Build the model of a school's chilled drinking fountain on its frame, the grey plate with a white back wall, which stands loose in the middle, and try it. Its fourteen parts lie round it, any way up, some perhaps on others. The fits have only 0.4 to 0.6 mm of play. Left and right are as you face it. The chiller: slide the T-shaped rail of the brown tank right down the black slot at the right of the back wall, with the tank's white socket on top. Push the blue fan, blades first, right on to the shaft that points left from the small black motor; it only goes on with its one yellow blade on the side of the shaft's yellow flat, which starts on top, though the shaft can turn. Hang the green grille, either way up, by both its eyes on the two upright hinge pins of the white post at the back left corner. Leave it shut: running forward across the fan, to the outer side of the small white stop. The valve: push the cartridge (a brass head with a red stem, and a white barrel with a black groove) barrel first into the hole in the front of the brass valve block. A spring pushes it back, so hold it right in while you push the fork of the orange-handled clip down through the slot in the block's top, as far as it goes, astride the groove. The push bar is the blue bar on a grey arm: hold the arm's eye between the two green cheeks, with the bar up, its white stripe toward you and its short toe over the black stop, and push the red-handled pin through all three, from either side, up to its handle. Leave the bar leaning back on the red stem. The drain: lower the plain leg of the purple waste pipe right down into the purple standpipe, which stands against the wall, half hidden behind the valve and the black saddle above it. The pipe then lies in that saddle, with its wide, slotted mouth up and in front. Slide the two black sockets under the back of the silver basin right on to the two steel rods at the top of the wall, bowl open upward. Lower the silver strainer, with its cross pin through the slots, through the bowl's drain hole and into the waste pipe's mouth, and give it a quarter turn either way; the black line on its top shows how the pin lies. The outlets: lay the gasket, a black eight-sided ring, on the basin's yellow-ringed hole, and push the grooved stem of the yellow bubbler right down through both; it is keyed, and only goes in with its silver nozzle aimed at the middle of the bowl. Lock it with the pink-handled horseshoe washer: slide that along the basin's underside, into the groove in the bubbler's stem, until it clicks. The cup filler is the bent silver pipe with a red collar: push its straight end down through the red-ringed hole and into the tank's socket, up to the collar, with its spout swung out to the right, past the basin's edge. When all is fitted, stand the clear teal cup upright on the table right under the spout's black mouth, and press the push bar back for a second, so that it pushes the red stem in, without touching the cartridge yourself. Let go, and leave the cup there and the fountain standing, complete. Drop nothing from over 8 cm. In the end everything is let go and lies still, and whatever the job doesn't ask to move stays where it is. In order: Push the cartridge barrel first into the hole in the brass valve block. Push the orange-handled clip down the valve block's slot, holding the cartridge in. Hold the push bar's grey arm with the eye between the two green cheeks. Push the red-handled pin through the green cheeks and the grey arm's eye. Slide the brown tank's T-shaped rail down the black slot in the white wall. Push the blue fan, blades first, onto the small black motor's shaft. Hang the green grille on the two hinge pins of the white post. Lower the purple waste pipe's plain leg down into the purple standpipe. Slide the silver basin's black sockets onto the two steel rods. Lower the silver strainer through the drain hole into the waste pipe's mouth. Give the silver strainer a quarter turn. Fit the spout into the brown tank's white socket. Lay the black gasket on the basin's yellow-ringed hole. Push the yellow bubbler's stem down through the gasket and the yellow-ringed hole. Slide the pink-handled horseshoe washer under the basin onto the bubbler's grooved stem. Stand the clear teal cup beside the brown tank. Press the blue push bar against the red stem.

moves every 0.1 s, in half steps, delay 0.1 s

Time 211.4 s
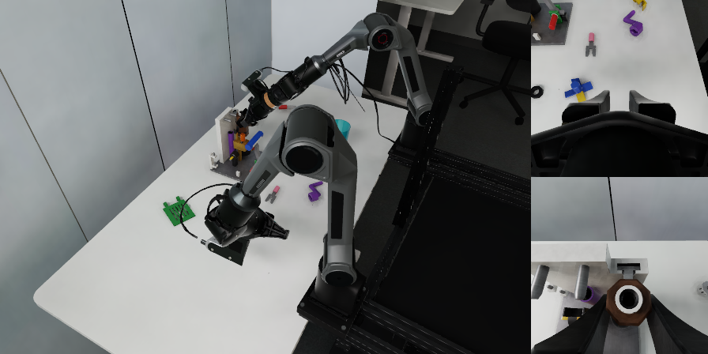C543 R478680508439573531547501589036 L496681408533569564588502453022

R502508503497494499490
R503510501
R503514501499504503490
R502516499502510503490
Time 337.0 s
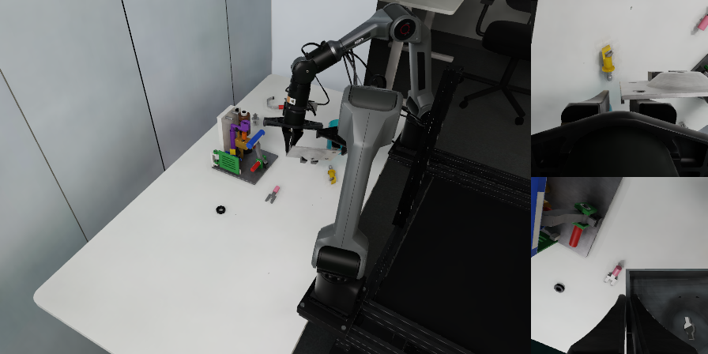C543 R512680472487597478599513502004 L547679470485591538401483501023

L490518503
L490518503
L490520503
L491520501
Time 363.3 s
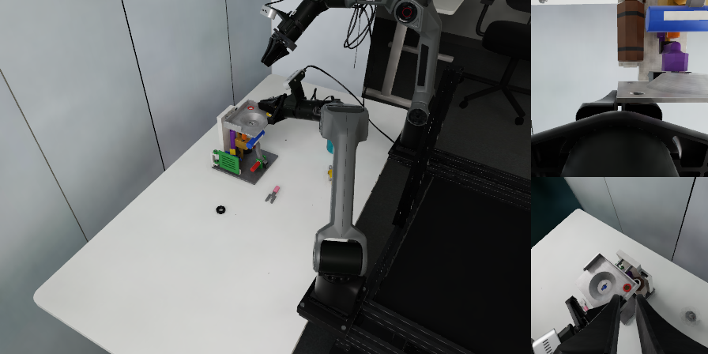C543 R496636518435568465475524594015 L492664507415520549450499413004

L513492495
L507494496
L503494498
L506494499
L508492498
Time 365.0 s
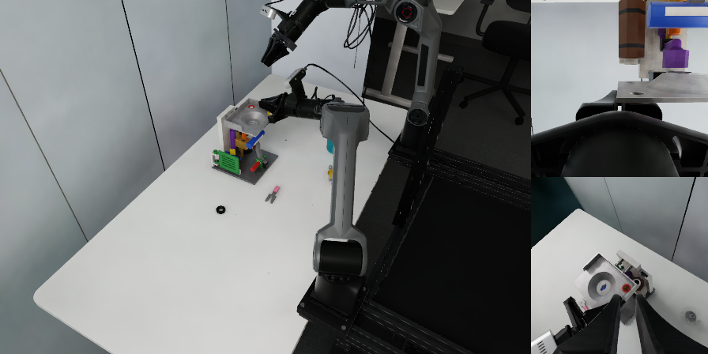C543 R496636518435568465475524594015 L493663507415520549450500413004

L499504498499500498497
L497506499
L497506502
L493504504
L495504503
L495504503
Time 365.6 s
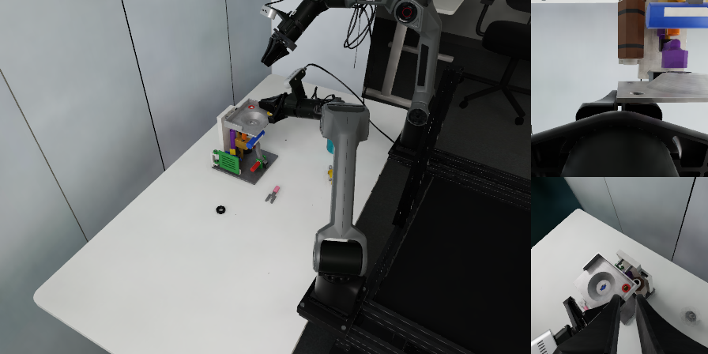C543 R496636518435568465475524594015 L493663507415520548451500413004

L498504504
L498504504
L498504504
L499504505
L496504505
L496502505
L498504504
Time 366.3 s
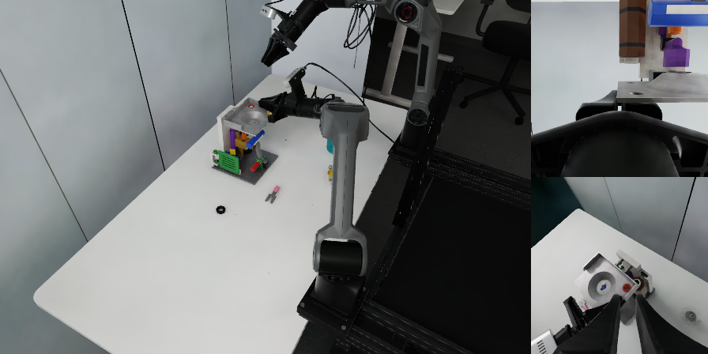C543 R496636518435568465475524594015 L492662507415520549450501413004

L499504505
L500506504
L499508503
L498510501
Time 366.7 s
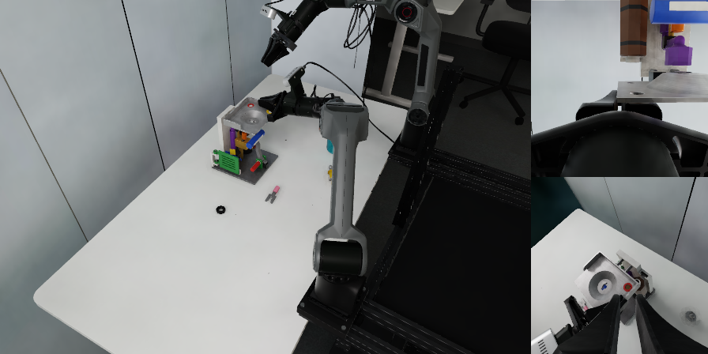C543 R496636518435568465475524594015 L492662508415520549450501413004

L498512501
L498510501
L497508499
L497502499
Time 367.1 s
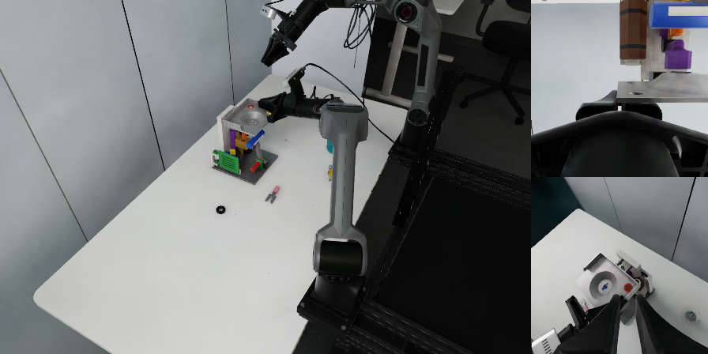C543 R496636518435568465475524594015 L492663508415521549450500413004

hold
L499500498
L499498498
hold
L499496498
L499496498
L500496500
hold
L501496502
L499498503
hold
L497498502
L493498504
L493498504
L496498505
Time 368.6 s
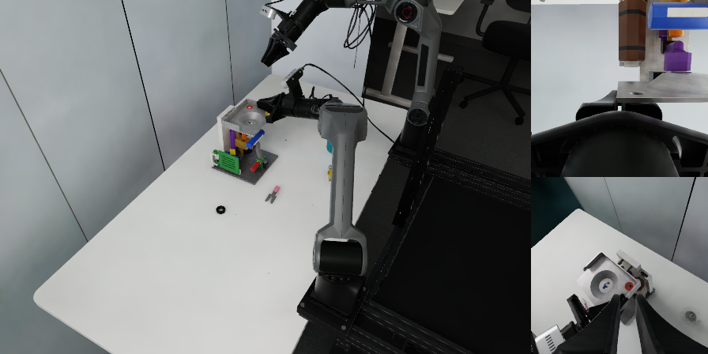C543 R496636518435568465475524594015 L491664508415521549450500413004

L499498503
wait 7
L496500505
L490500506
L486500508
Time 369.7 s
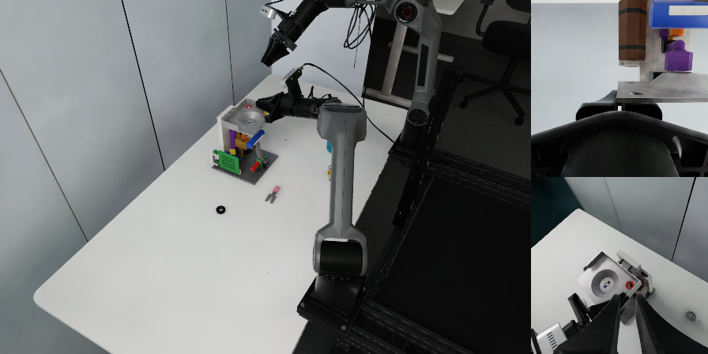C543 R496636518435568465475524594015 L490663509415521549450501413004

L484500509
L484500509
L484500509
L490500506
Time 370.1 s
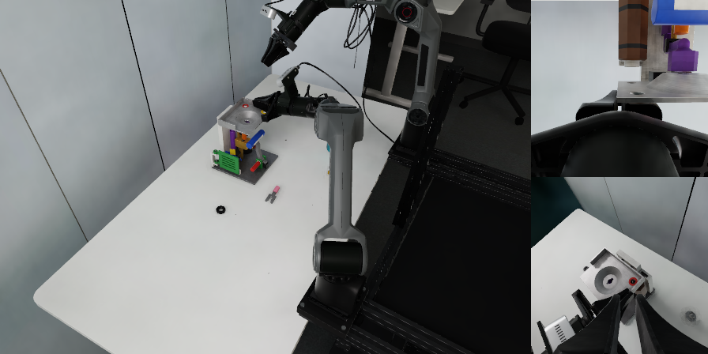C543 R496636518435568465475524594015 L488663510415521549450501413004

L496500505
hold
L497498502
L496498500
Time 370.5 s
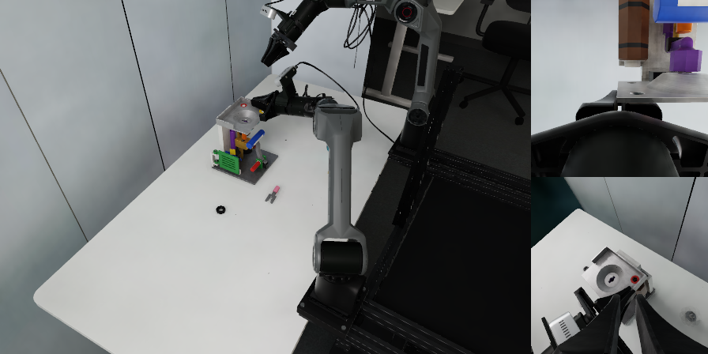C543 R496636518435568465475524594015 L487663511415521549450501413004

L493498500
L493496500
L493496500
L493496500
L497498499
L503500501
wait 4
L501500502500500500514
L501500502500500500510
L501500502501500497506
L501508497
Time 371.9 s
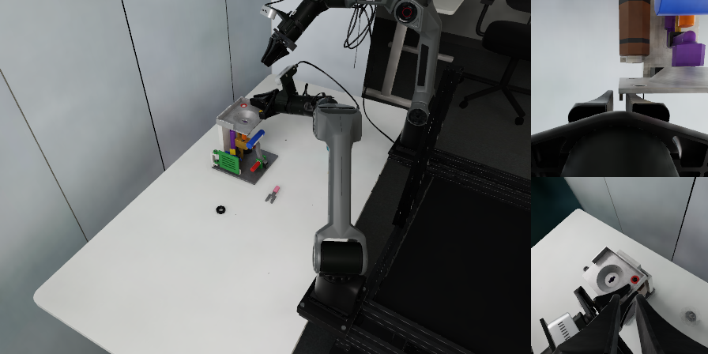C543 R496636518435568465475524594015 L486662511415520549450499414014

L501510497
L501510497
L501510497
L501508497
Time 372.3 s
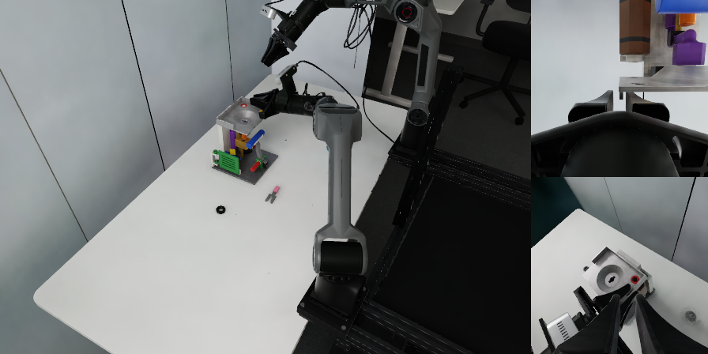C543 R496636518435568465475524594015 L486662511415520549450500413014

L502508499
L502506499
L502504499
hold
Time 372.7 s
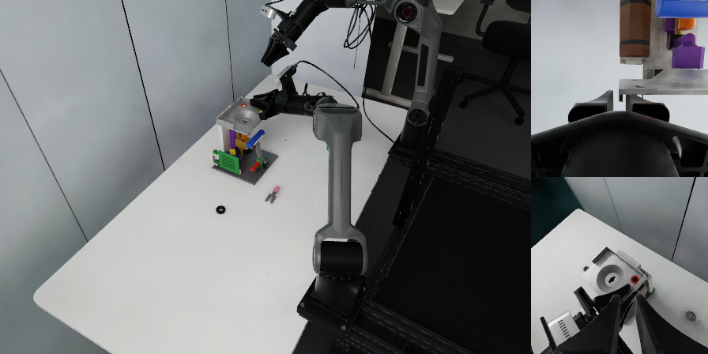C543 R496636518435568465475524594015 L486663511415521549450501413014

hold
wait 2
L508486498
L518474494
L523462489
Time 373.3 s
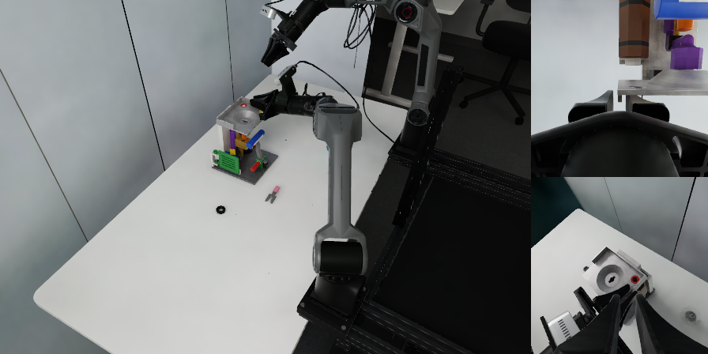C543 R496636518435568465475524594015 L487662511415522549450501413014

L529458486
L522470478495500503500
L509484472492498502500
L498492464493498504500
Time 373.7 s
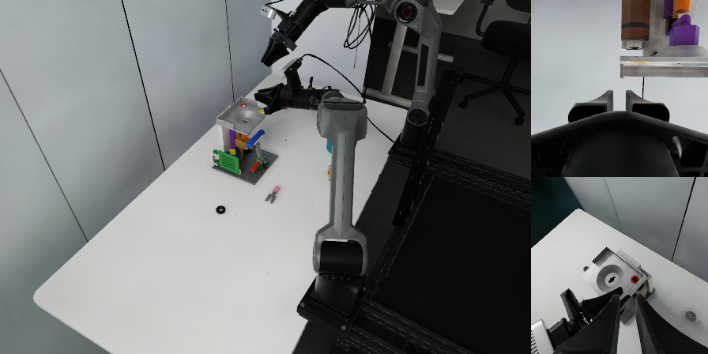C543 R496636518435568465475524594015 L490657509416523550449501414014

L493490460496496505500
L489482458501496506500
L488470456508498509500
L485458455515502510500
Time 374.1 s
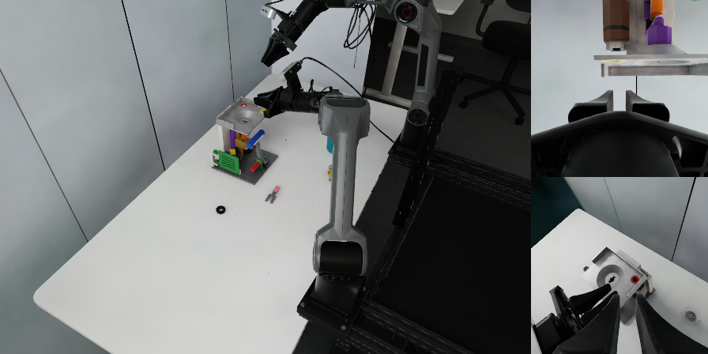C543 R496636518435568465475524594015 L490657503416524548450499413014

L485452455522504510500
L486442460533508509500
L485436462540512509500
L488432472547520505500
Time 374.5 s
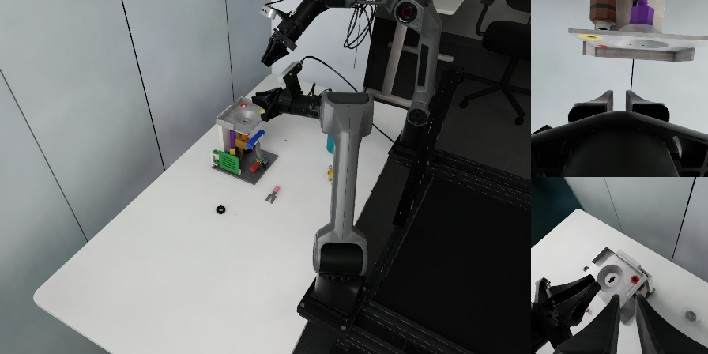C543 R496636518435568465475524594015 L488650495417516554447509416014

L492430479550526503500
L498434489552534498500
L505438497550538494500
L512446505547544489500
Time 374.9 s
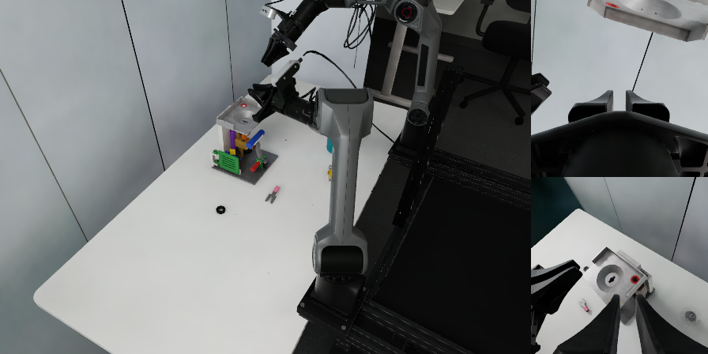C543 R496636518435568465475524594015 L486640491426501567437531429014

L517452509542546485500
L519462509533544485500
L522470510527540487500
L521476508518532492500
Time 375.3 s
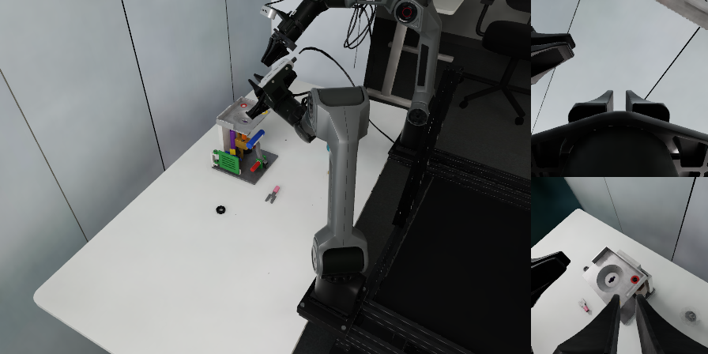C543 R496636518435568465475524594015 L488633492442490581427551454014

L518482508513526495500
R485522514500514500500 L513488506508516498500
R471546529500530500500 L509492504504510500500
R463566547501548502505 L505496501
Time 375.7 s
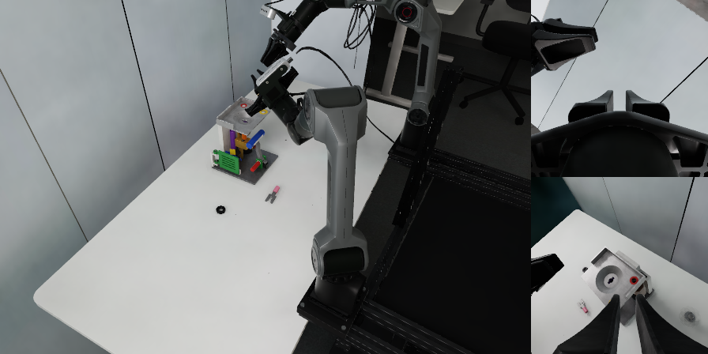C543 R494637519434567467477523594015 L490631492452487587425558467014

R463576559501558502505 L503498501
R470572568505562504509
R477566571507562508507
R486562575510560508509
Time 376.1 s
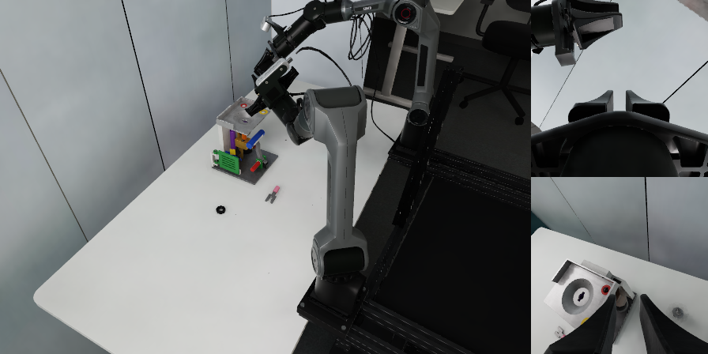C543 R489648527427567489506522597024 L490631493453487587425558469014

R494560577512558509506
R501558573515554510508
R505558571517550509506
R507558563518544510507
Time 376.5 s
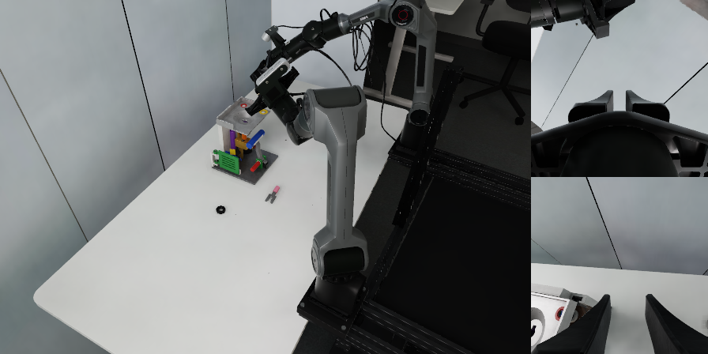C543 R488658538424563517535517592035 L490630493454486588424558469014

R507558556518542510505
R507556544518536510505
R508556537519528509500
R506560526518522508500
